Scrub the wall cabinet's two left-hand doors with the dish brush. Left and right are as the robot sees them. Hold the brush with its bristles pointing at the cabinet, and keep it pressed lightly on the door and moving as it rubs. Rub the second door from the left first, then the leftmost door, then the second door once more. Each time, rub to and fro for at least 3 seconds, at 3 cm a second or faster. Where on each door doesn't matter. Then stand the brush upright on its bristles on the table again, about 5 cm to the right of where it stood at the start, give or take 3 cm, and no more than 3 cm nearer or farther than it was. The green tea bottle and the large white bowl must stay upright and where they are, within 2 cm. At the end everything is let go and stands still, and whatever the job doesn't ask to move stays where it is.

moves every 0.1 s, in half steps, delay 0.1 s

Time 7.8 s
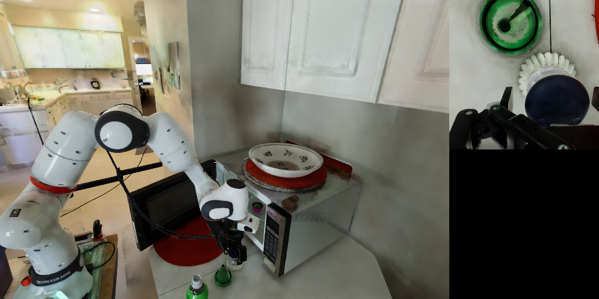C521 R512683417500600500461500592082e430537396

R498498499498500499460
R498498499498500499460
R498496499498500499460
R500496500500500500460
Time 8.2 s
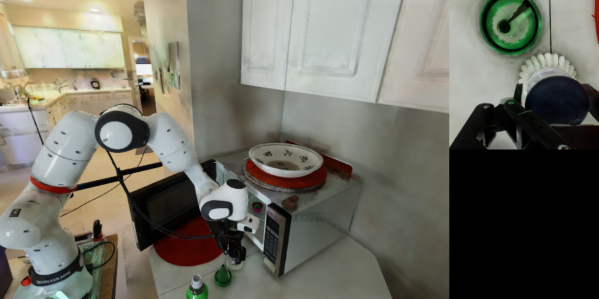C521 R511683416500600500461500592060e430537396

R500496500500500500460
R500496500500500500460
R500496500500500500460
hold
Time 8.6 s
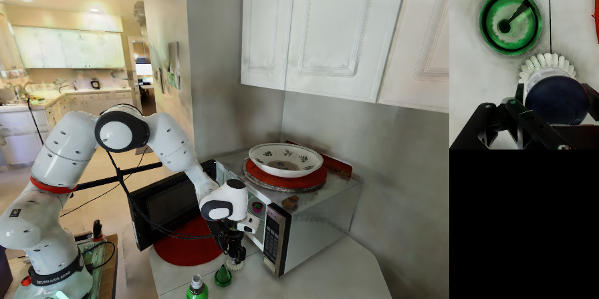C521 R511683417500600500461500592059e430537396

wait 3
R498480499
R498462499
R496426500
R492398499
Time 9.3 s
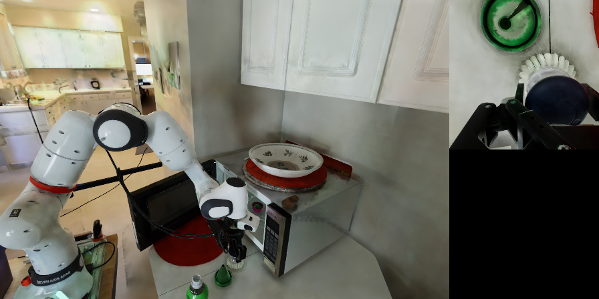C521 R512681417501600501461500592059e428535395

R487366499501500498490
R483348499501500492490
R477340499504498486490
R470338498507498483490
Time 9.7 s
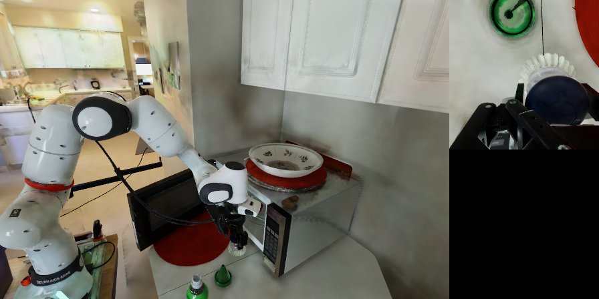C521 R513662418504600503461499592059e419527392

R464340498509498480490
R461342501510498476490
R462344503514498473490
R462344508514498471490
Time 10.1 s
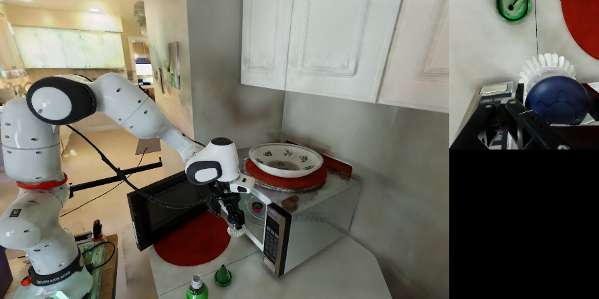C521 R511638418516598507461500592059e402516386

R465344511516498468490
R466344514517498466490
R464346517519498465490
R464346519520498463490
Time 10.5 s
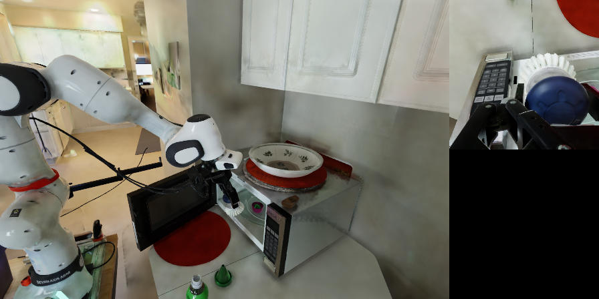C521 R508615419532594514460500592059e383510380

R465346522520498463490
R465346522521496461490
R466344523521496461490
R468344523521496461490
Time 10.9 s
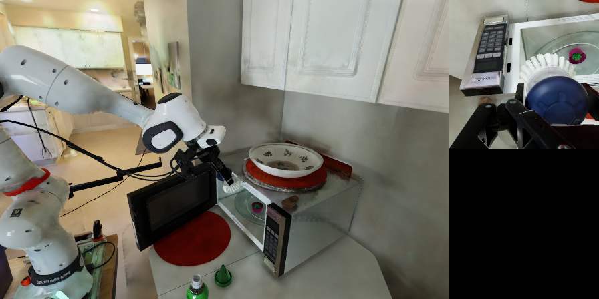C521 R504591422549584522459500591059e364509373

R469344526521496461490
R470344529521496461490
R474344530521496461490
R476346531523498462490
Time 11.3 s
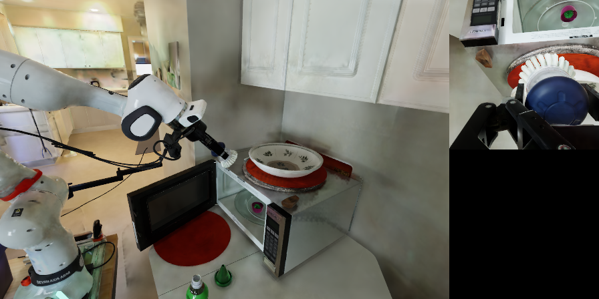C521 R500568425565570530458500591059e350512367

R480346533523498462490
R483346536523498462490
R488344538520496463490
R492344540520496463490
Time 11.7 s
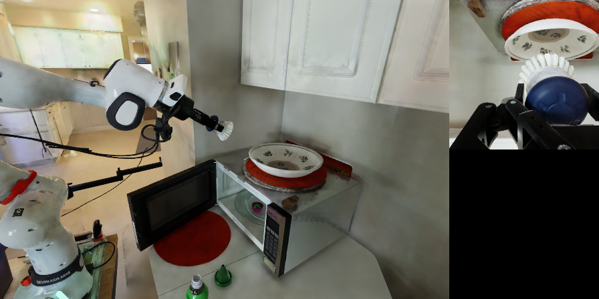C521 R496545429578552537457500590059e341516363

R501342544519496465490
R508336547521498466490
R521336552520498467490
R532336557520498469490
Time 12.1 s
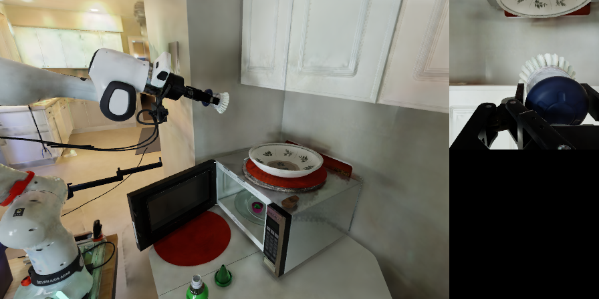C521 R493523434585532541456501590059e338517363

R550338561517498470490
R569342562516498472490
R594350566515500474490
R587394550512500483490
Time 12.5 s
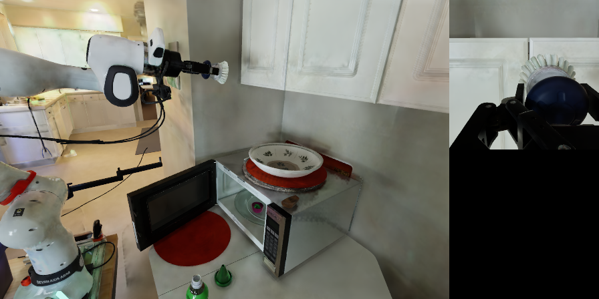C521 R494500441588514545454501589059e341516365

R599398553510502482490
R603412548509502484490
R605412549509502484490
R588436538509500489490
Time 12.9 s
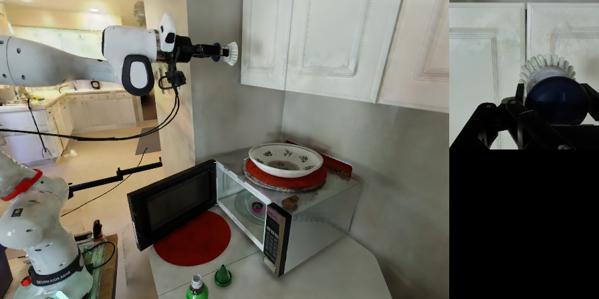C521 R502488447589505546454501589059e351512371

R570456525507500494490
R550470515
R537476509
R530478506
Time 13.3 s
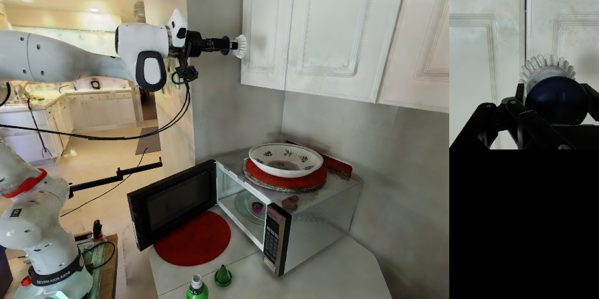C521 R508483451589502546454501589059e358510375

R530482506
R529486504
R523490503
R514494502
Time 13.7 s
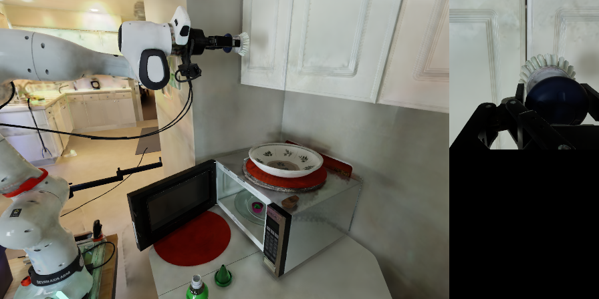C521 R511481451589501546454500589059e360510375

R504496500
hold
R494500498
R492502499
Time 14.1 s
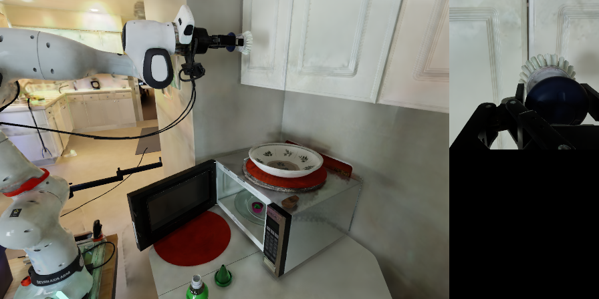C521 R513481451589500546454499589059e363509376

R492502499
R492502499
R492502499
R494502499
R494504499
R494504498
R496506498
R497506497
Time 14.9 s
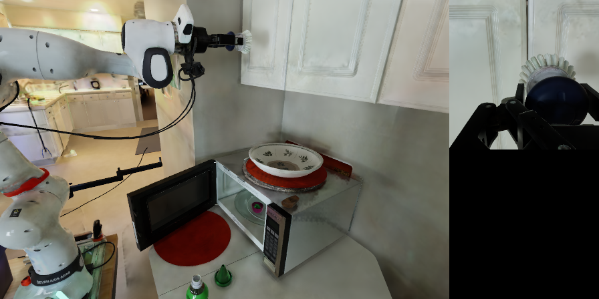C521 R513480452589500546454500589059e362509376

R497506497
R498506499
R498502499
hold
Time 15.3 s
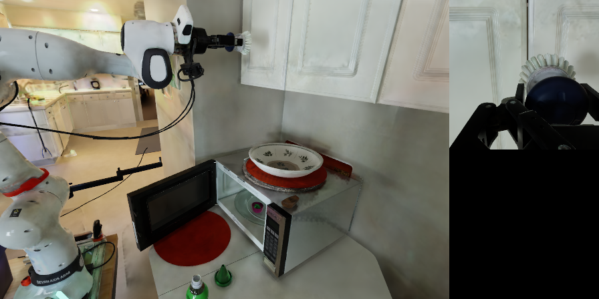C521 R512481451589500546454500589059e362509376

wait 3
R524488506
R547476511
R569464516
R592454519
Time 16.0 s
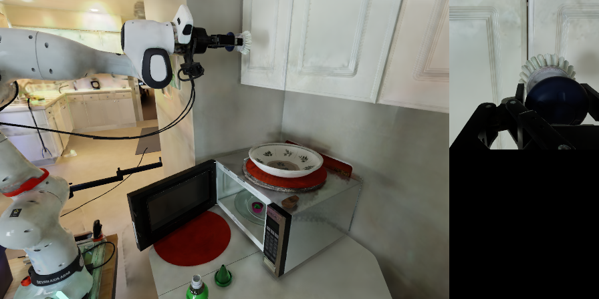C521 R513480452589500546454500589059e363509376

R604450520
R611448519
R611450519
R611450521
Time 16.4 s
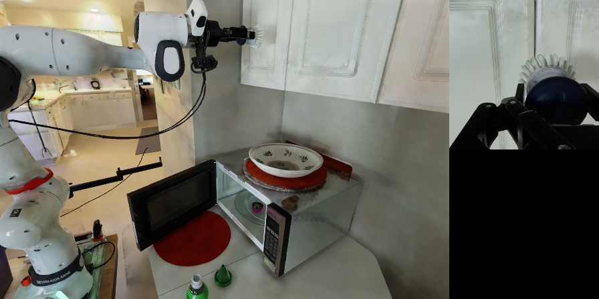C521 R523475452589501545455499589059e372509379

R609452520
R609454520
R609458514
R606462510
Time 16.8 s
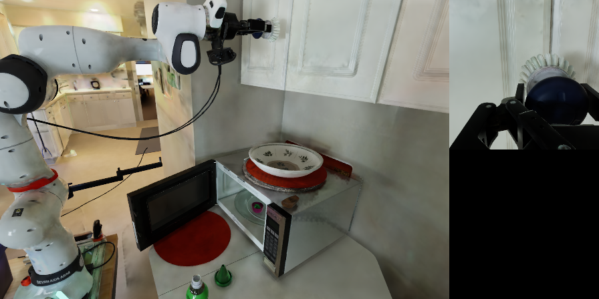C521 R536470452589501545455499589059e384510383

R584468512
R575474508
R566478504
R562482498
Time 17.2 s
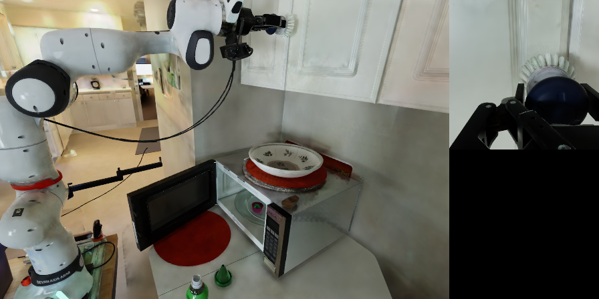C521 R546468452589501545455499589059e394513387

R557484494
R547486496
R542488498
R538490499
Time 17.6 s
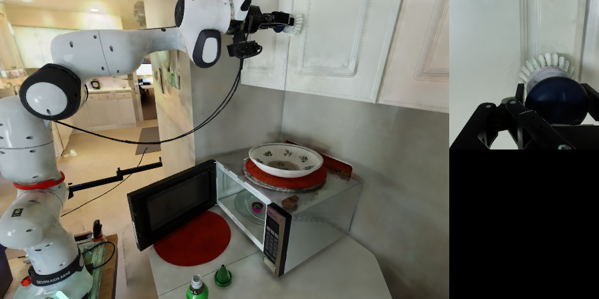C521 R551466450589501545455499589059e399515388

R536492498
R536492498
R536494498
R530494500
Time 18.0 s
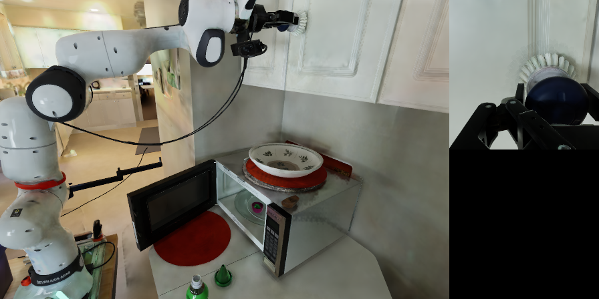C521 R554466448589501545455499589059e401516389

R527494503
R521494507
R518496508
R517496507
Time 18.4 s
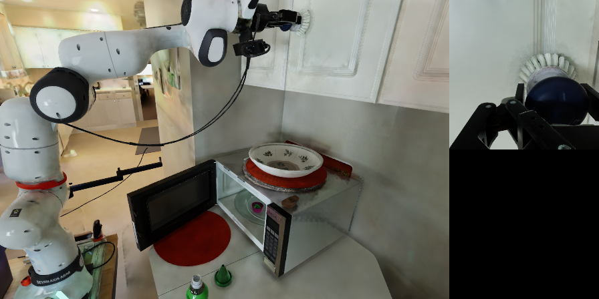C521 R556466448589501545455499589059e403516389

R517496507
R516496504
R510494502
R506494502
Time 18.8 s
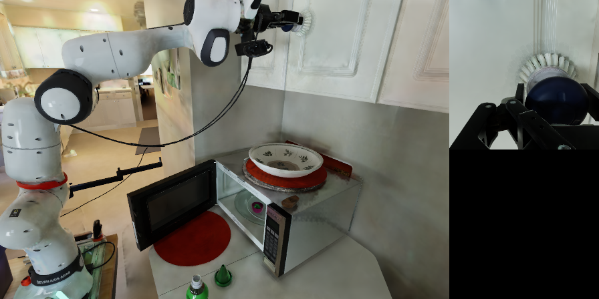C521 R557466448589501545455500589059e405517389

R499494502
R497496501
R496498500
hold
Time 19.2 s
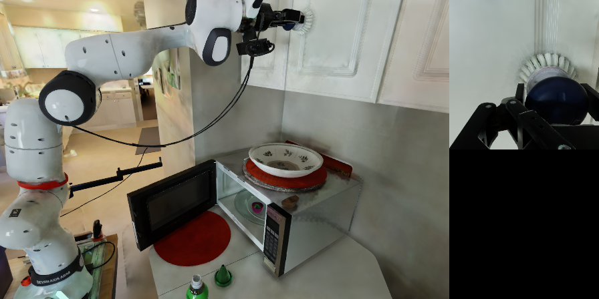C521 R558465449589500546454500589059e406518390

hold
R498504499
R498504499
R498504499
R498504499
R498504499
R513504486
R529504473
R535502463
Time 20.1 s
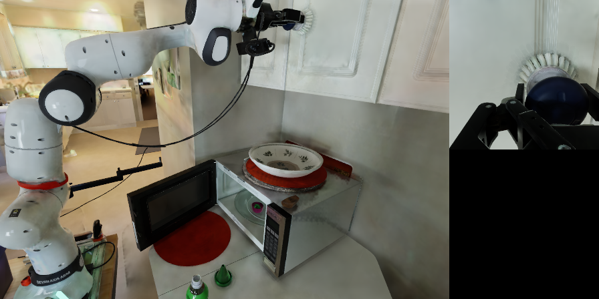C521 R558465448589501546454500589059e406518390

R536496457
R532492459
R531490463
R530492465
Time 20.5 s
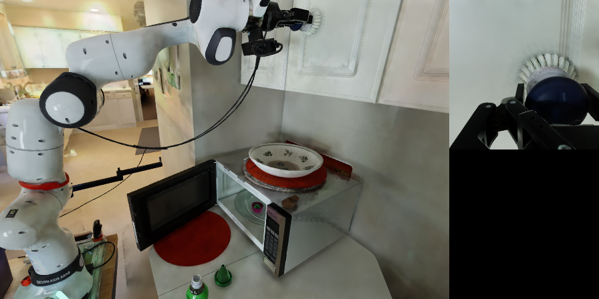C521 R562466441589502545455500589059e408519388

R530492465
R531492463
R532492461
R532492461
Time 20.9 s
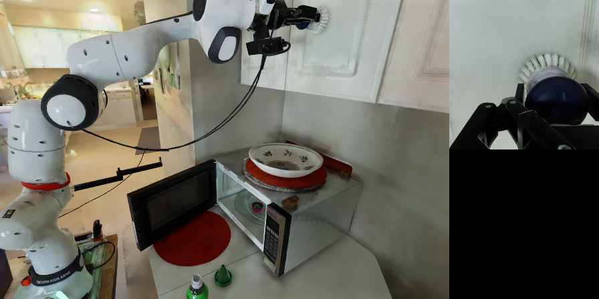C521 R566466435589502545455500589059e410520387

R532492461
R508492492
R484494523
R472494547
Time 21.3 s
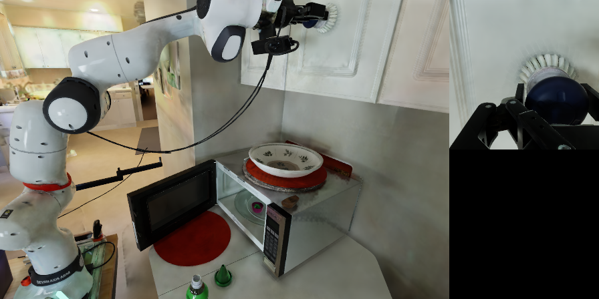C521 R568466430589502545455500589059e412521386

R467494553
R467500551
R470504546
R471508542
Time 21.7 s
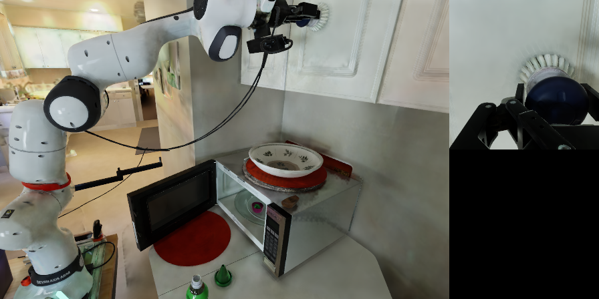C521 R565464437588500547453501588059e411520387

R473510538
R473510538
R473510538
R473508538
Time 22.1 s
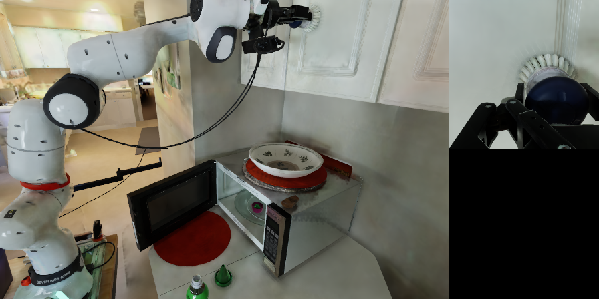C521 R561464444588500547453501588059e409519389

R473508538
R497508507
R521508476
R532508455
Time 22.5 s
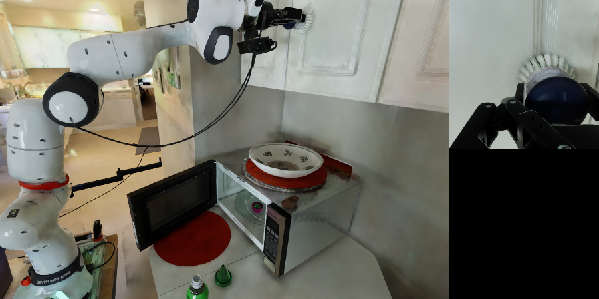C521 R559464449588501547453501588059e408519390

R535508448
R536504452
R532500459
R531496463
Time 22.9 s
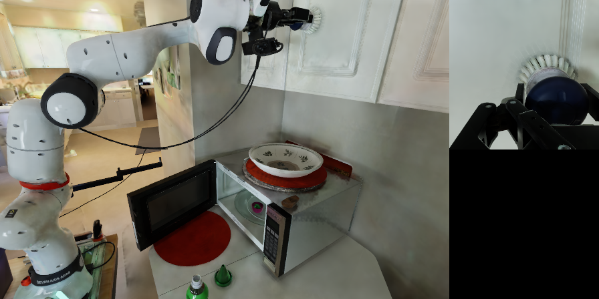C521 R562466442589502545455500589059e408519389

R531494463
R531494463
R532494461
R531494463
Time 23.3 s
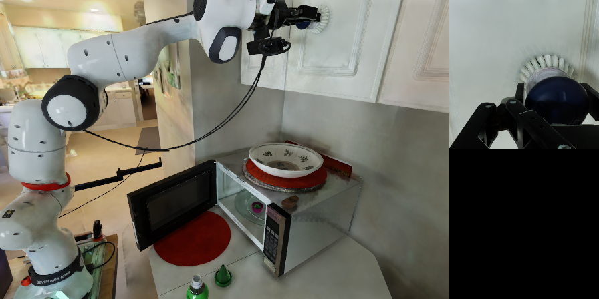C521 R566466435589502545455500589059e411520387

R531492463
R508492492
R484492523
R472494545
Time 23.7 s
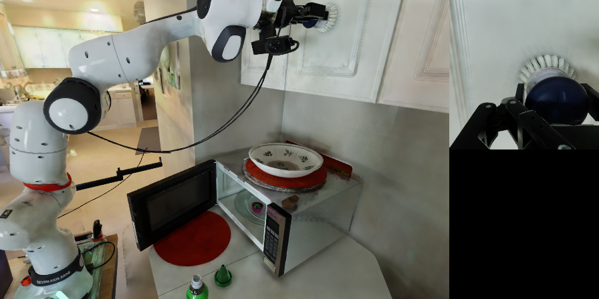C521 R568466431589502545455500589059e413521386

R469494552
R470500550
R472506547
R473508543
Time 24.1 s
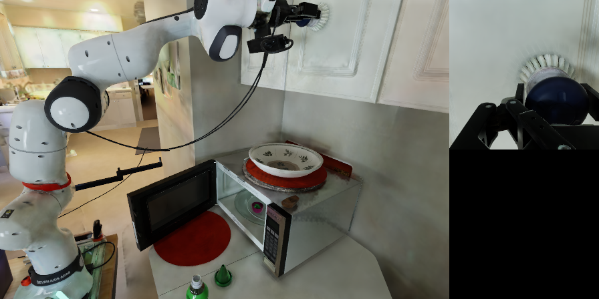C521 R565464438588500547453501588059e411520387

R474510541
R472510545
R472510545
R474510541
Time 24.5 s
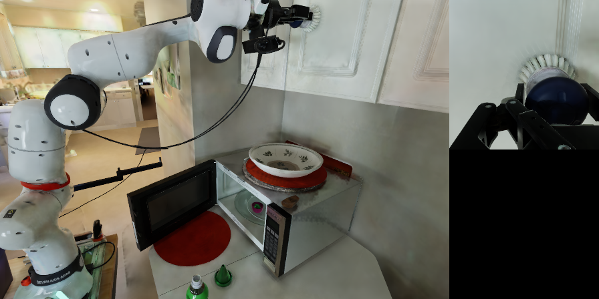C521 R562464444588500547453501588059e409519389

R476510536
R481510524
R480510516
R479508508
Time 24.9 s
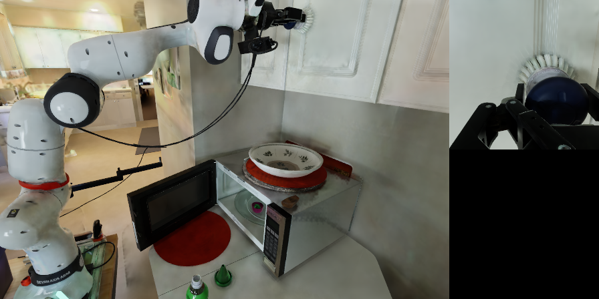C521 R559464449588501547453501588059e408519390

R476508505
R473506502
R472506499
R474504495
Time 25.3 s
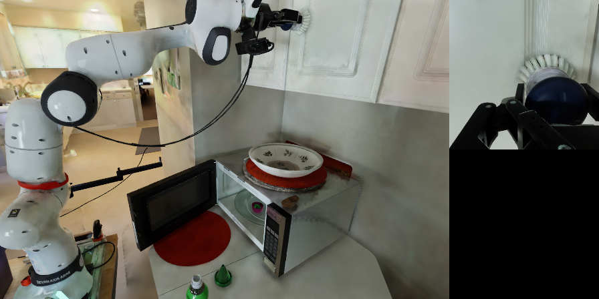C521 R557465452588501547453501588059e406518390

R480504491
R484502491
R489502491
R491502492
